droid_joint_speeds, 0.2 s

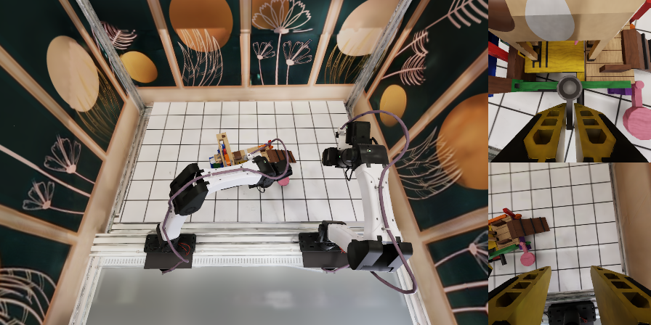R joints -3 62 70 -69 0 1, 246 -325 237, 48 -5 -88, -10 -100 0, 52. L joints -65 119 95 -62 -31 -79, 249 -36 97, 50 14 -86, 25 -97 -1, 7. Camera -182 3 951, 51 1 -86, -1 -100 -1

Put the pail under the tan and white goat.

[0.00, 0.00, 0.00, 0.00, 0.00, 0.00, 0.44, 0.08, 0.02, 0.02, 0.07, 0.06, 0.07, 1.00]
